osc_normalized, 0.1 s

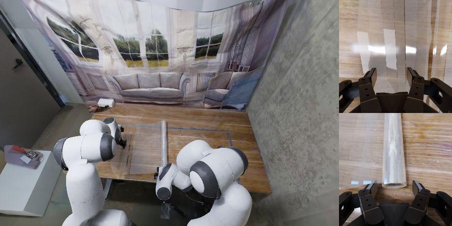R 358 1 27, 61 5 -79, 8 -100 0, 63. L 533 375 21, -3 0 -100, 6 -100 0, 52. Camera -54 -47 1145, 66 4 -75, 8 -100 2

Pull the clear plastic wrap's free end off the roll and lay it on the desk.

[-0.053, -0.004, 0.026, 0.000, 0.000, 0.000, -0.49, -0.002, 0.002, 0.056, 0.000, 0.000, 0.000, -0.37]
